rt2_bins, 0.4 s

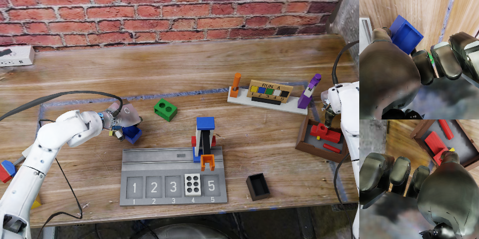R 560 -509 137, -26 -19 -95, -90 41 17, 42, tips -3 -135 247, -1 -186 249, 12 -136 156, 36 -137 149, 50 -146 133. L 606 164 77, 17 20 -97, 76 -65 0, 48, tips -44 143 231, -44 204 228, -16 150 130, 6 152 125, 21 164 111. Camera 27 31 1134, 50 -4 -87, -8 -100 0

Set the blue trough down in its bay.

0 128 128 128 128 128 128 137 128 128 128 128 128 128 128 128 128 128 128 128 128 128 128 67 102 134 127 128 52 164 128 128 128 128 128 128 128 128 128 128 128 128 128 128 128
